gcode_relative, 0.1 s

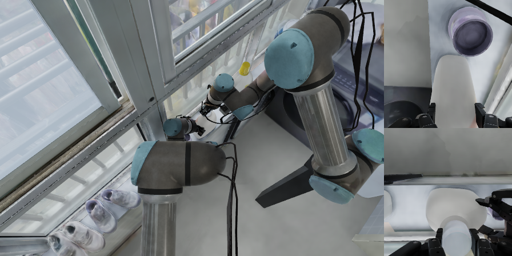R 564 -239 201, 20 1 -98, 1 100 2, 41. L 568 -180 112, 3 -58 -82, 100 5 0, 57. Camera 206 220 1220, 31 -30 -90, -70 -72 0

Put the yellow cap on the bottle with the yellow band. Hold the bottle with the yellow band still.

T1 G91 G1 X-0.1 Y-0.4 Z0.2 A-0.1 B0.0 C-5.8 S0.9
T2 G91 G1 X0.0 Y0.0 Z0.0 A0.0 B0.0 C0.0 S19.4
